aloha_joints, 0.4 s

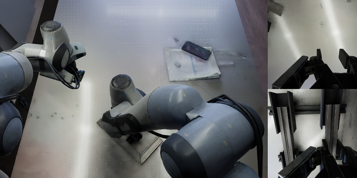R joints 17 9 18 -141 -5 151 -10, 392 -7 77, 1 1 -100, -76 65 0, 21. L joints -14 6 8 -127 -2 133 10, 536 236 173, 0 -1 -100, 25 97 -1, 40. Camera -59 -81 1105, 52 3 -85, 6 -100 0
[-0.249, 0.103, 0.148, -2.215, -0.033, 2.324, 0.176, 0.45, 0.301, 0.157, 0.313, -2.469, -0.095, 2.639, -0.174, 0.24]

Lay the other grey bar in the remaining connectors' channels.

[-0.249, 0.103, 0.148, -2.214, -0.033, 2.324, 0.176, 0.45, 0.302, 0.171, 0.311, -2.467, -0.106, 2.644, -0.164, 0.00]
